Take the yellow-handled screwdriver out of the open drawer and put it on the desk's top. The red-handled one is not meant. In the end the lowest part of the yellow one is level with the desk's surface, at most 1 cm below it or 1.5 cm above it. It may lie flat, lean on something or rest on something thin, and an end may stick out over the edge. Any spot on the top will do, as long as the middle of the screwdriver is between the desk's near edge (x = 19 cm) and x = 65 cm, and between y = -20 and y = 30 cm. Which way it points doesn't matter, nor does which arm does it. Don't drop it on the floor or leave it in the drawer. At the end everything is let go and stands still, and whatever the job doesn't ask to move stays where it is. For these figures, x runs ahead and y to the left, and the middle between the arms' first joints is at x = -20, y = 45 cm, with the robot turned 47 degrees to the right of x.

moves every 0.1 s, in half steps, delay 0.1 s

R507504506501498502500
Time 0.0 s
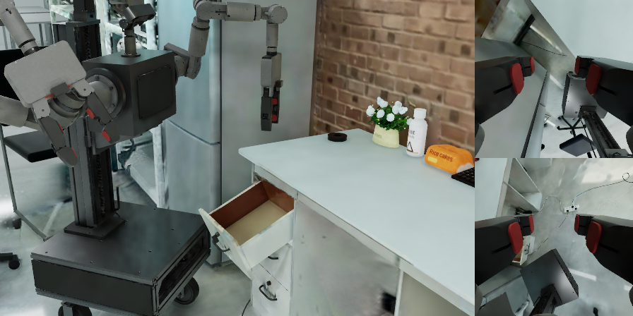C520 R405613581550584479424531443106e316572574 L535654782500600497466497406106e470536766

R512506509499498504500 L494502502
R529514521499492509500 L494502502
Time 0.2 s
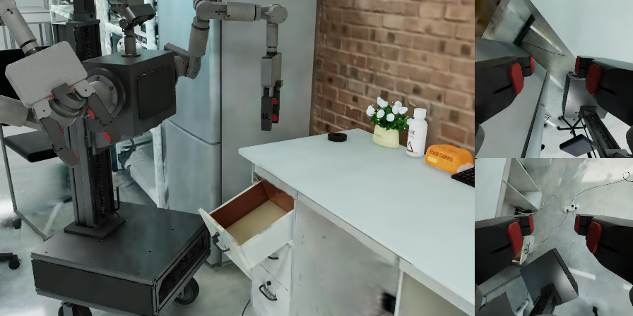C520 R406614582550585480424531442106e316571574 L535654782500600497466497406106e470536766

R543522531498486513500
R561532546500480517500
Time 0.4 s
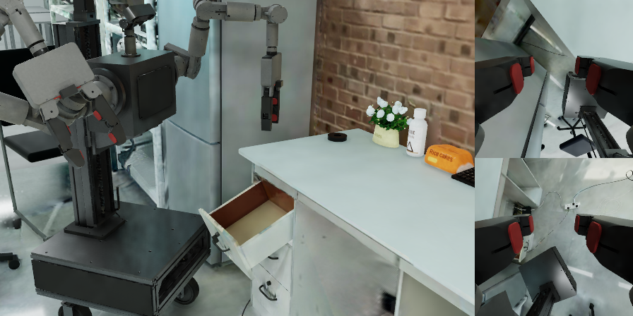C520 R410616586547587483426528439106e318567574 L535654782500600497466497406106e470536766

R574540558499478520500 L497502503
R586548566499474520500e561400527
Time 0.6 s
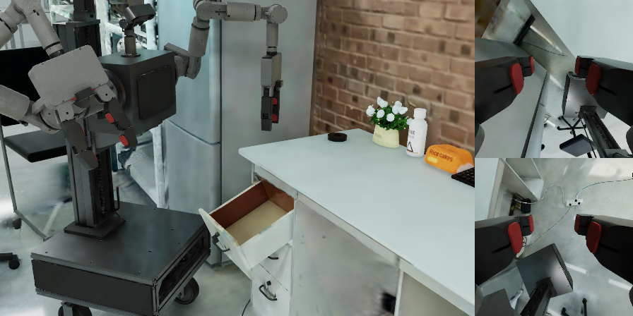C520 R417620591543590487430524433106e322560575 L535654782500600497466497406106e470536766

R590552571499472520500
R588556572499472520500
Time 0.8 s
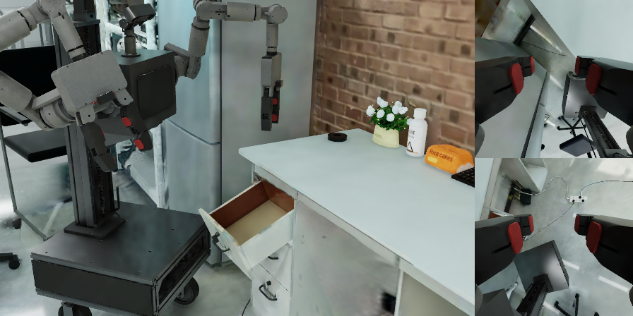C520 R424624597539592490434520427106e327552577 L535654782500600497466497406106e470536766

R587560570500470517500
R583564570498470513500
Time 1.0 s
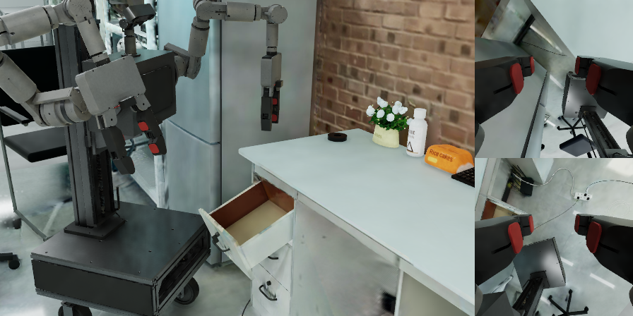C520 R433629605533594494441515421106e338541580 L535654782500600497466497406106e470536766

R584566572496470512500e621438539
R583566570496470508500e621450545
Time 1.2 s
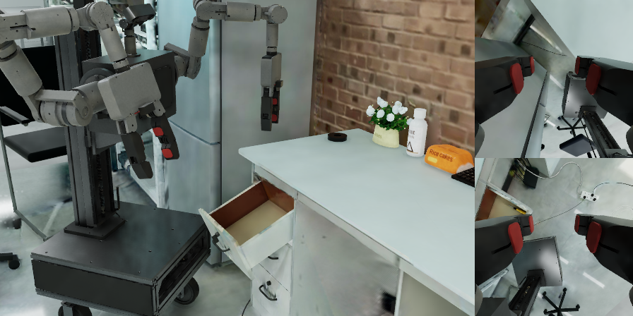C520 R445638615528596498452512413106e353533583 L535654782500600497466497406106e470536766

R578572567496470506500
R579572571494470502500
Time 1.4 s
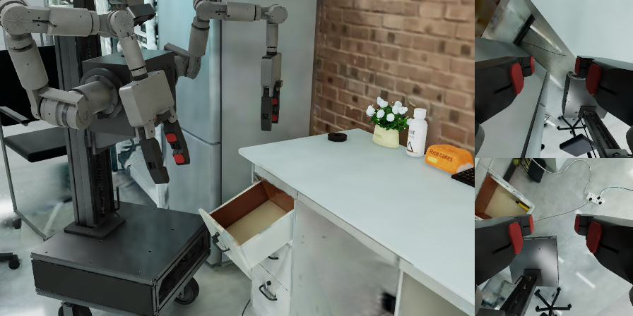C520 R454645623526597500462510408106e366528587 L535654782500600497466497406106e470536766

R579572569496470501500
R575576571497468499500
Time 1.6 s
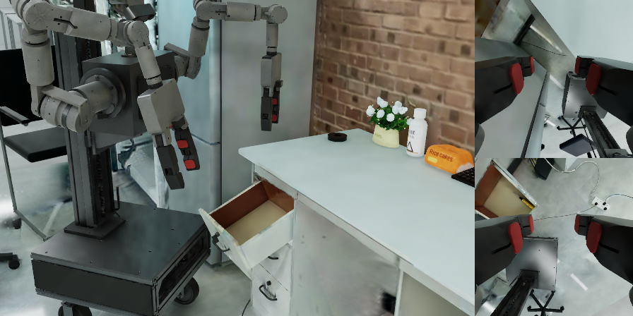C520 R462652631526597502473509404106e379526591 L535654782500600497466497406106e470536766

R573578571497468497500
R573576571496470495500e597510560
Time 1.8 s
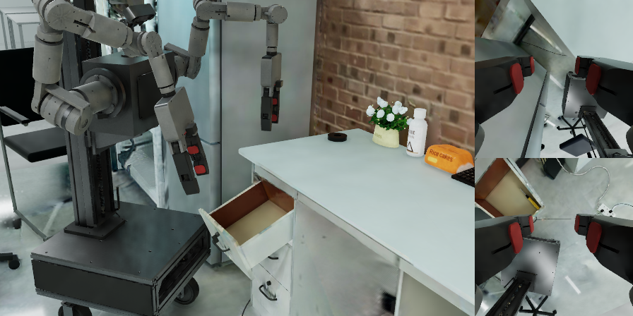C520 R471660639526596505484509402106e390526595 L535654782500600497466497406106e470536766

R569580573495470493500e594516566
R570580570497470491500
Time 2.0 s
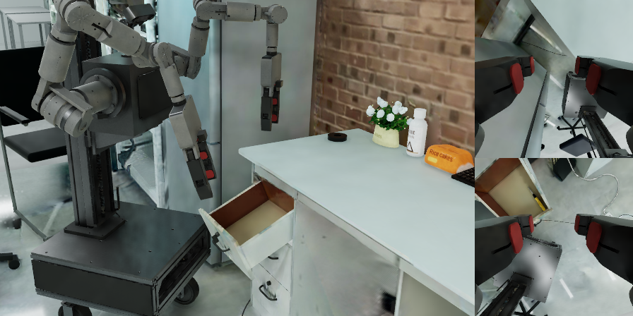C520 R479668648528596508496509400106e401528601 L535654782500600497466497406106e470536766

R571580572497470491500
R568580571496470489500
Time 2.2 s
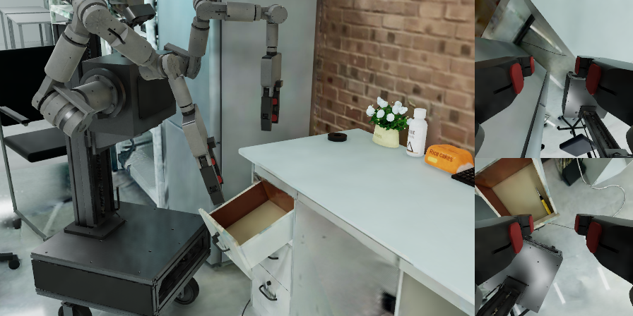C520 R484674654530595509505508400106e408530605 L535654782500600497466497406106e470536766

R567580573497468486500
R564582575497468486500
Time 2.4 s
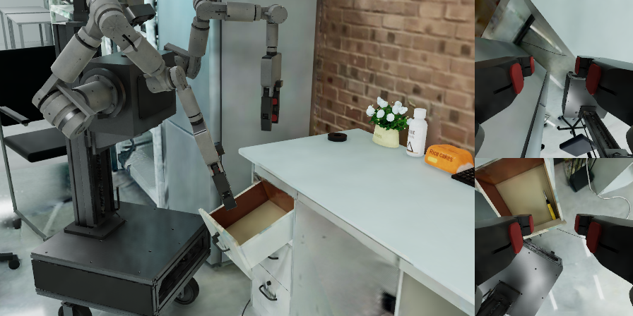C520 R494684664533593513519507402106e419535614 L535654782500600497466497406106e470536766

R565582574496470484500e565558574
R560580572496472482500e573576537
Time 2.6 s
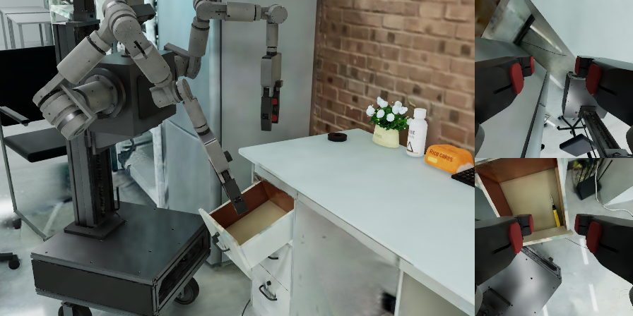C520 R501693672537591517529505405106e426540621 L535654782500600497466497406106e470536766

R557574569498472482500
R544564561499476485500
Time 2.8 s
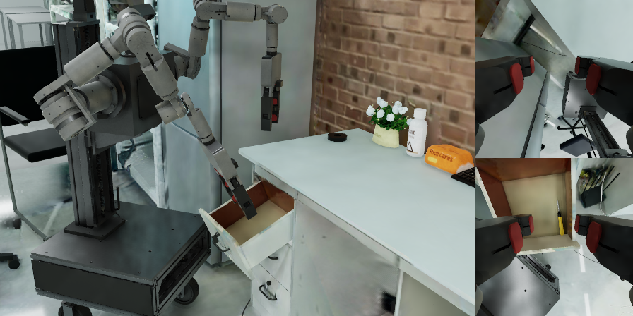C520 R508701680541589520538503408106e433549624 L535654782500600497466497406106e470536766

R540548545497482486500
R522534530497488492500e539574462
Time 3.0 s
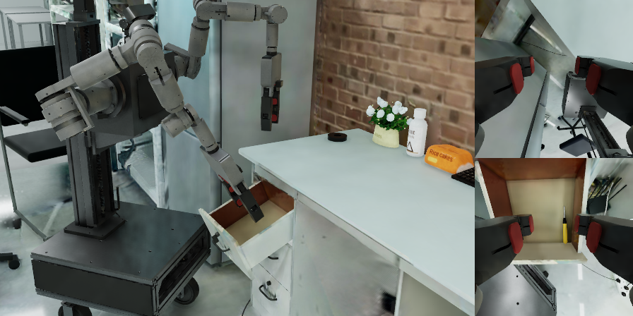C520 R512707686543587524546501411106e440558622 L535654782500600497466497406106e470536766

R515518518498492494500e525558459
R506512504
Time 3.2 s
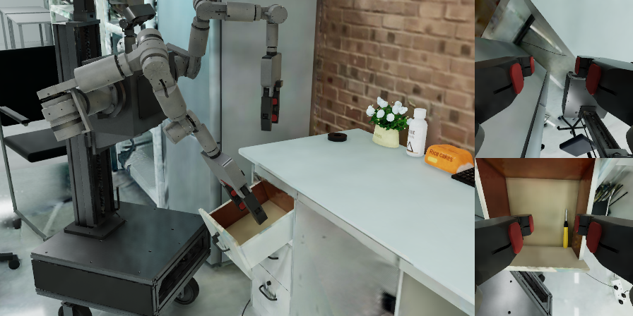C520 R514711688545586524549499413106e443565619 L535654782500600497466497406106e470536766

hold
hold
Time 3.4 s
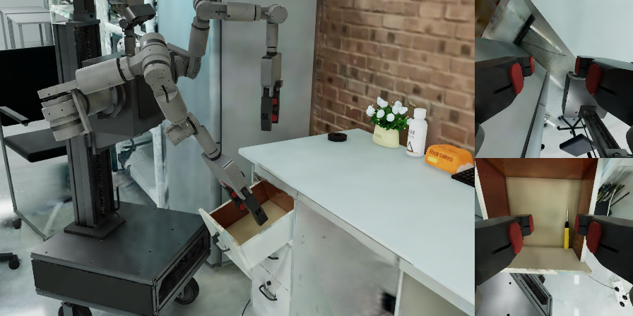C520 R514712689545586525550499413106e444567617 L535654782500600497466497406106e470536766

hold
hold
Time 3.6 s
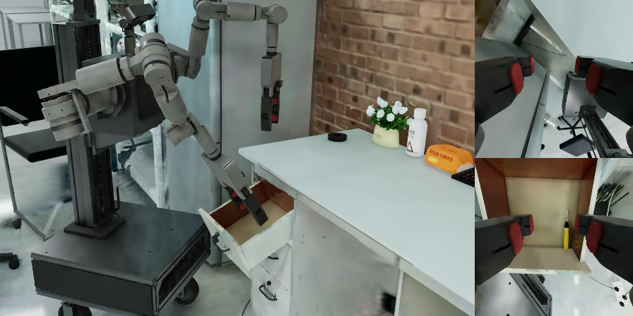C520 R514712688545586524550499413106e444567617 L535654782500600497466497406106e470536766

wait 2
R506506504
R510510509
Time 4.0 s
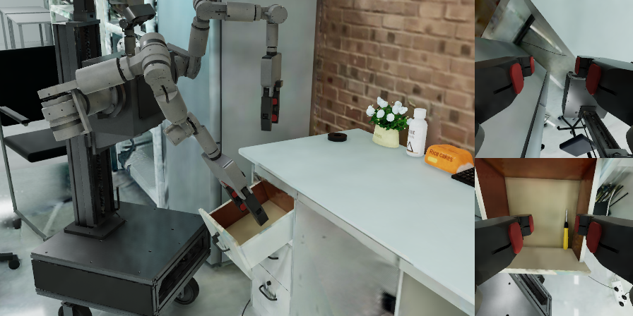C520 R515712688545586524549498413106e444568617 L535654782500600497466497406106e470536766

R521524518498500505500
R531536527496498508500e518556521
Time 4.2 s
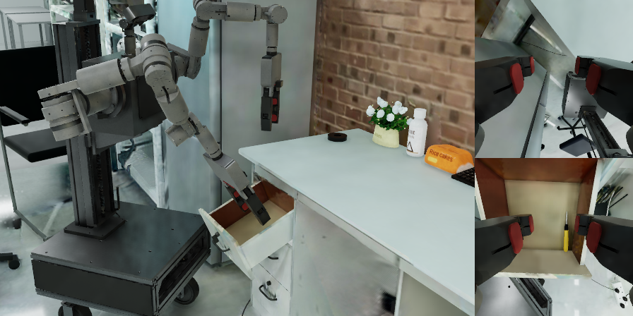C520 R516712689546585524549498413106e445568618 L535654782500600497466497406106e470536766

R535544526496500506500e525586497
R531554516496502506500
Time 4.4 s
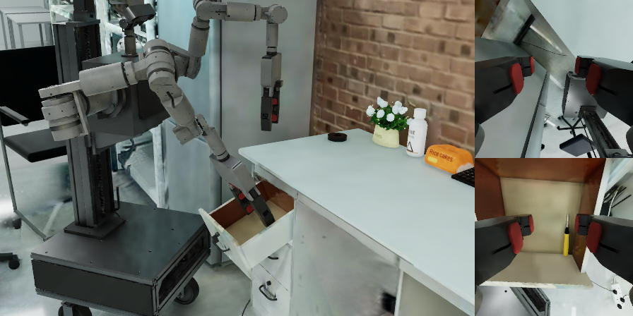C520 R520716692544587523551497414106e447573621 L535654782500600497466497406106e470536766

R524546514
R519536510
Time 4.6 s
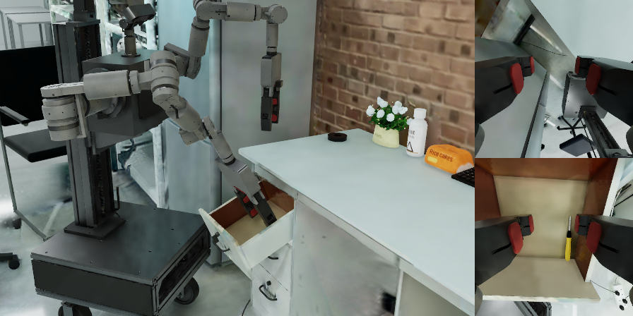C520 R525722694542588522550498413106e449585621 L535654782500600497466497406106e470536766

R513526506
R508520504e503546490
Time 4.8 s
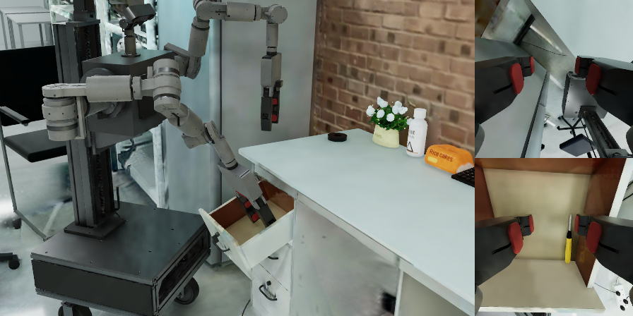C520 R526726694541589521550498413106e450591621 L535654782500600497466497406106e470536766

R503510501e500532489
R499504498
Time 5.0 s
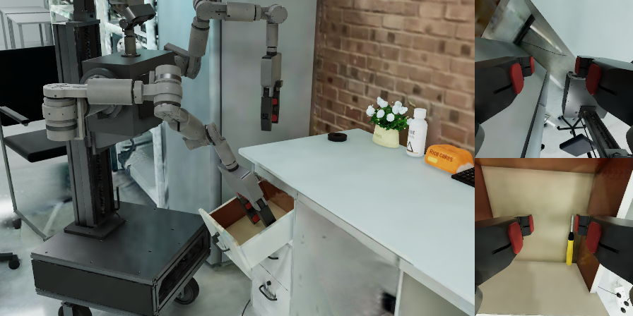C520 R526728696541589522550498414106e450594621 L535654782500600497466497406106e470536766

hold
hold
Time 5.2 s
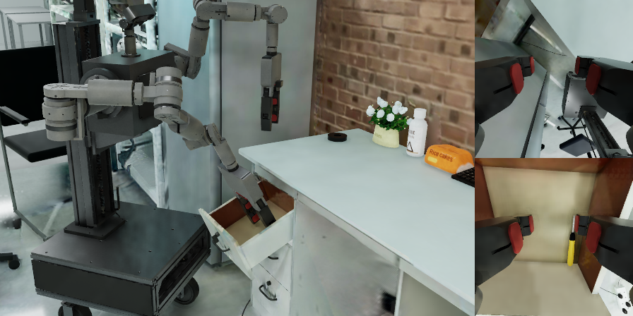C520 R526728696541589522550498414106e450596621 L535654782500600497466497406106e470536766

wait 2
R502508499501500502500
R504516499499502504500
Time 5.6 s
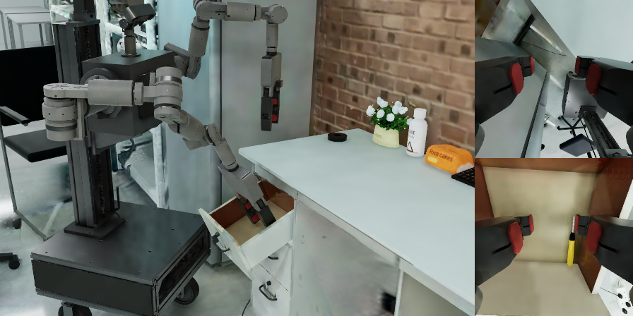C520 R527728696541589522550498414106e450596621 L535654782500600497466497406106e470536766

R503518501
R502518506e498546490
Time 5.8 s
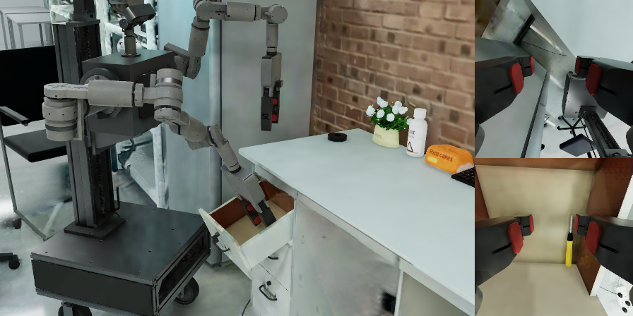C520 R528730695540589521549498413106e450598621 L535654782500600497466497406106e470536766

R495514510499496498500e496548484
R486512509497494499500
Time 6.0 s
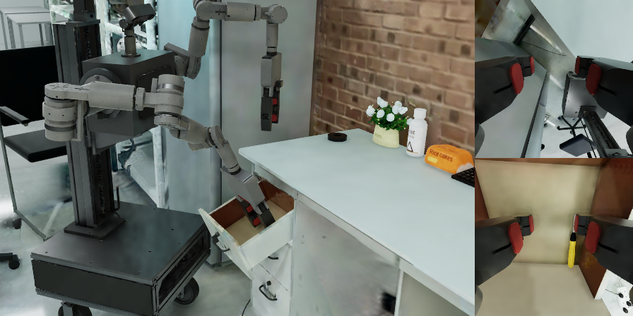C520 R527731696540589521550498413106e450601621 L535654782500600497466497406106e470536766

R476506517496488499500
R463510522493484498500
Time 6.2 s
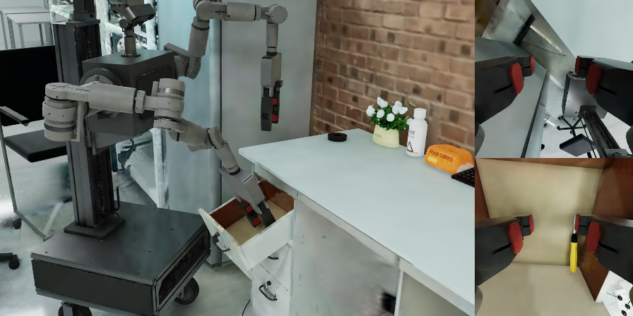C520 R527732697540589522552497414106e450604620 L535654782500600497466497406106e470536766

R461510523490478497500e497526499
R464510519489476498500e496532499
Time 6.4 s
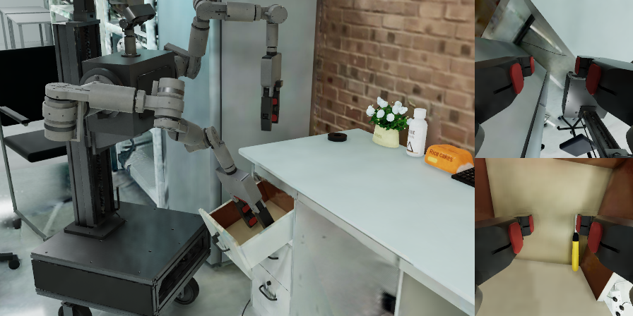C520 R522733700539589521559493420106e449604621 L535654782500600497466497406106e470536766

R466510517489476498500
R465510515489474498500
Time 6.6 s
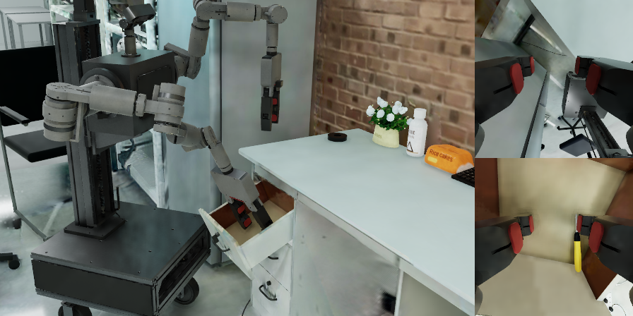C520 R519734701539590521564490424106e449607621 L535654782500600497466497406106e470536766

R467510514490476497500
R468510512490480497500e496524501
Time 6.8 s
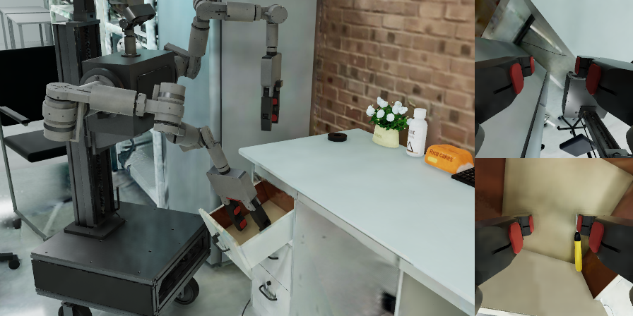C520 R515735702537591520572485432106e449608622 L535654782500600497466497406106e470536766

R472508510491480499500e496528499
R472510506491482499500
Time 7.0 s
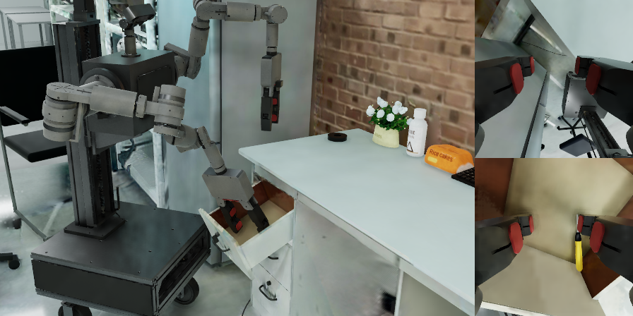C520 R512736703537591519577482439106e449609623 L535654782500600497466497406106e470536766

R479508506493486498500
R484506504495490498500
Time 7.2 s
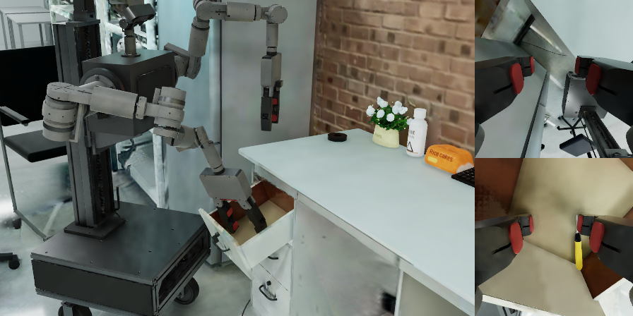C520 R509737704536591520581481444106e449610623 L535654782500600497466497406106e470536766

R499498496497494499500e499510492
R511490490e499508485
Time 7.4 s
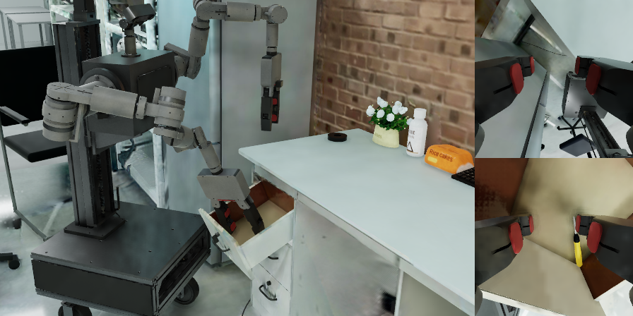C520 R507738705535592520583479448106e449611623 L535654782500600497466497406106e470536766

R513492465
R514494444
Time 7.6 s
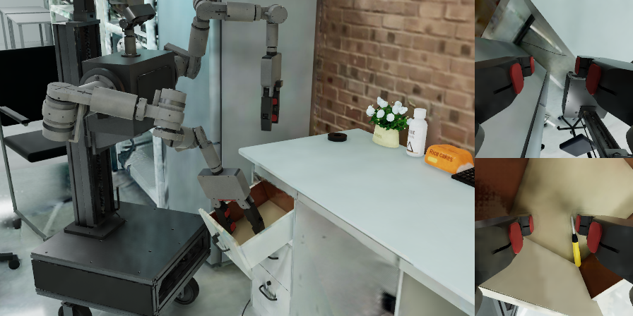C520 R508737704535592520583479448106e448611621 L535654782500600497466497406106e470536766

R513494436500498500500
R512496434
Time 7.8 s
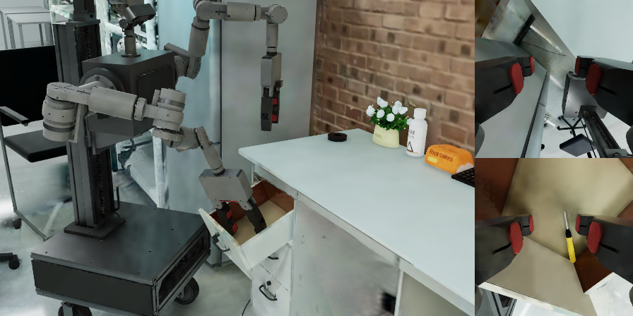C520 R510736700535591520583480448106e448610617 L535654782500600497466497406106e470536766

R510498452
R504498471e500478483
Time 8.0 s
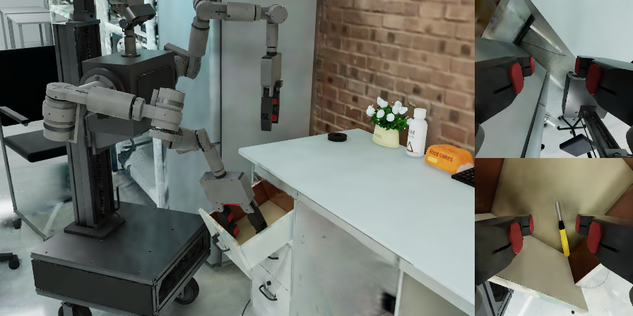C520 R511736690535592520583479449106e448608610 L535654782500600497466497406106e470536766

R502498487e502480495
hold
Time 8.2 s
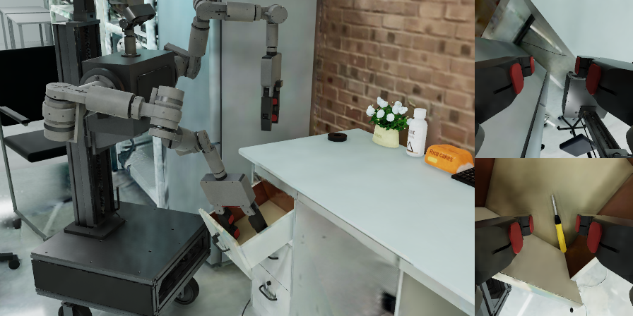C520 R512736687535592519583479449106e448606608 L535654782500600497466497406106e470536766

hold
hold
